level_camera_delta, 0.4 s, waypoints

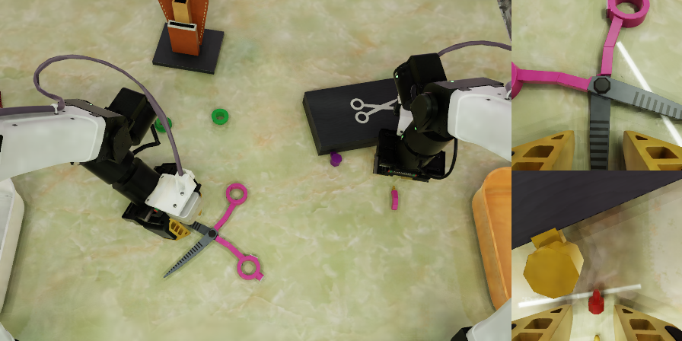R 265 692 325, 2 100 9, 99 -1 -17, 27. L -82 692 232, 63 71 -30, -43 0 -90, 32. Camera 707, 3 91 42, 100 -4 0

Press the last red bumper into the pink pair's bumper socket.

R500500500500500500473 L500500500500500500468
